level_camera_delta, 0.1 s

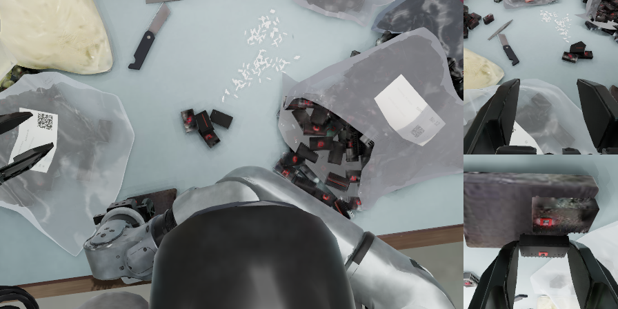R -158 669 25, -7 93 35, -98 1 -20, 37. L -266 538 118, 74 39 54, 60 -2 -80, 48. Camera 698, 0 99 16, 100 0 0

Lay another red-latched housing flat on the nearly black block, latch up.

R502501502500501499513 L500500500500500500501
